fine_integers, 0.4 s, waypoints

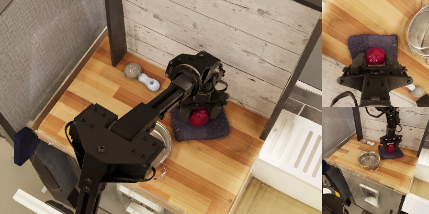R 361 -32 39, -2 0 -100, -54 84 1, 39. Camera -11 -151 832, 39 21 -90, 47 -88 0
36063,-3219,3915,8866,-29976,-98,3935

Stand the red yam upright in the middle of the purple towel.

36454,-3113,3278,8907,-30027,-106,5000
